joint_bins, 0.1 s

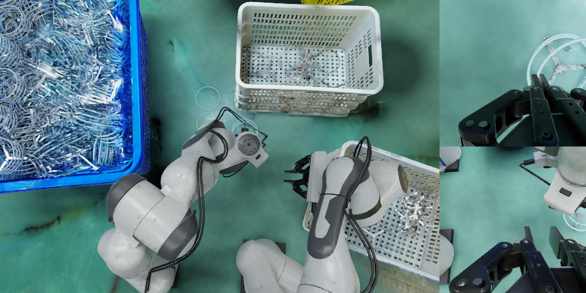R joints -26 -37 -9 -152 29 94 53, 290 -243 314, 6 64 -76, 100 -8 1, 27. L joints -33 18 -2 -137 25 162 28, 444 -103 60, 22 1 -98, 98 3 22, 4. Camera 162 -52 1317, 21 4 -98, 7 -100 -2

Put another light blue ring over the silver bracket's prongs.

128 128 128 128 128 128 128 76 129 129 128 129 127 128 129 1
